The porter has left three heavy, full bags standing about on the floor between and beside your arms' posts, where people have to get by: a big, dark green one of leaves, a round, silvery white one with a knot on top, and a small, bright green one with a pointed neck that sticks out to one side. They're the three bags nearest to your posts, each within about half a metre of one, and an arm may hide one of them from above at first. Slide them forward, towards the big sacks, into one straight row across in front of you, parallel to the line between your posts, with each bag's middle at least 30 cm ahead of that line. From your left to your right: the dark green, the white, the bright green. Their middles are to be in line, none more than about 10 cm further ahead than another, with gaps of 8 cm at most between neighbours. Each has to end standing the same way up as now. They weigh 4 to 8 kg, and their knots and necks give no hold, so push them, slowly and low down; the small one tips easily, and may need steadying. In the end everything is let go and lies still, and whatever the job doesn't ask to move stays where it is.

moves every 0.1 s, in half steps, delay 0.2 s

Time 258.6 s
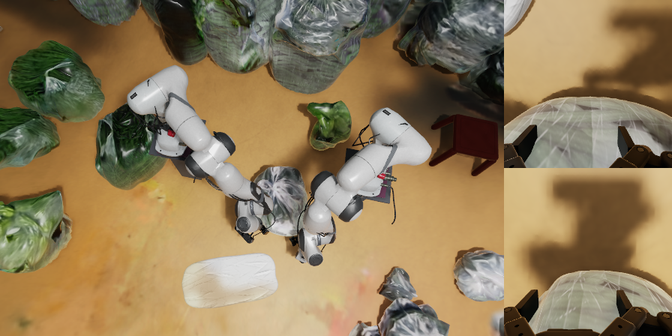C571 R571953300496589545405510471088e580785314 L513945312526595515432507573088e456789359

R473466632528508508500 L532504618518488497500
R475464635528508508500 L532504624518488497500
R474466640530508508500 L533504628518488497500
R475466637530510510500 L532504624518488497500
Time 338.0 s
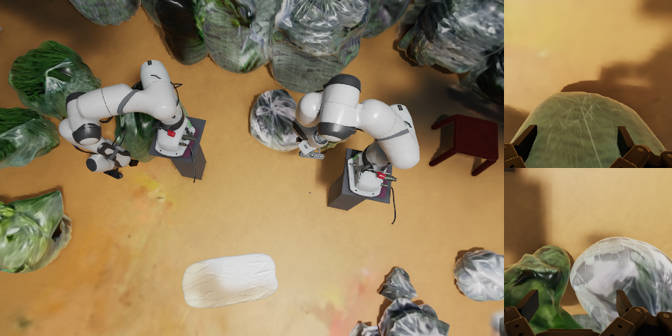C571 R578883414504594534401500512088e569719371 L316948416522587543409502542088e329778395

L484498501501514502500
L467496502501530502500
L445496511501544502500
L430498517498552501500
L422502526496556499500
L421506528496556499500
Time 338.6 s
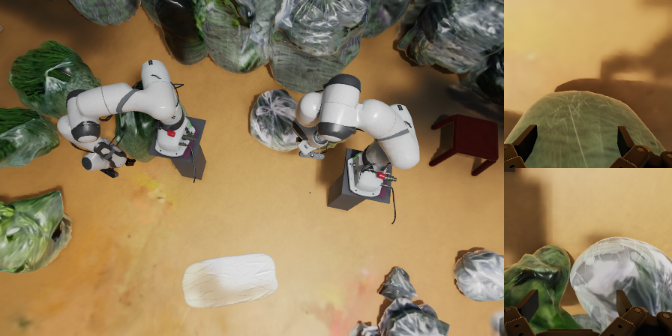C571 R578883414504594534401500512088e569719371 L310946419527587542417499556088e328778400

L434514529494554500500
L447520525494554500500
L465524528493552498500
L475526533493552498500
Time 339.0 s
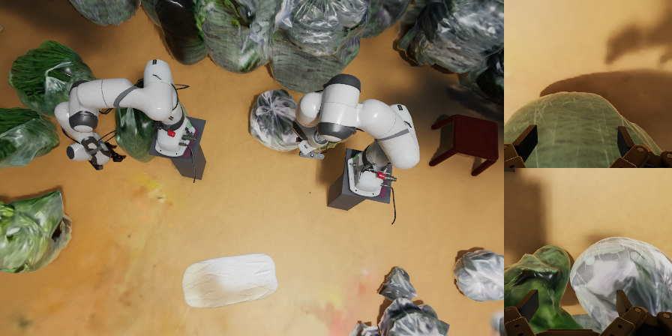C571 R578883414504594534401500512088e569719371 L298944426537587534436497577088e327781411

L482524543494552500500
L487524546494548500500
L493522538494540502500
L498520528494534502500
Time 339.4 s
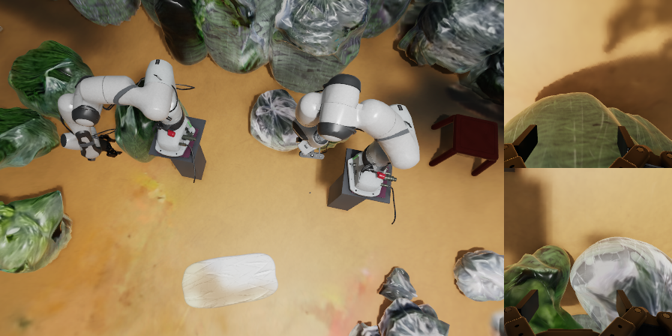C571 R578883414504594534401500512088e569719371 L294944436544587523456498590088e328785420

L500518515494528502500
L502514506496524499500
L502512501496520499500
L501512498496518499500
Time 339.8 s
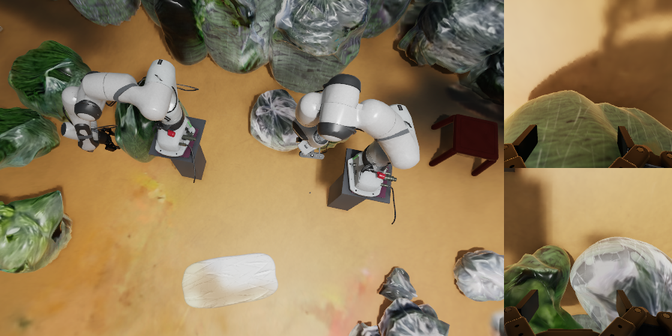C571 R578883414504594534401500512088e569719371 L294945443546587517469498595088e329787426

L501512498496516501500
L501512498496516501500
L504512499496514501500
L503512495496514499500
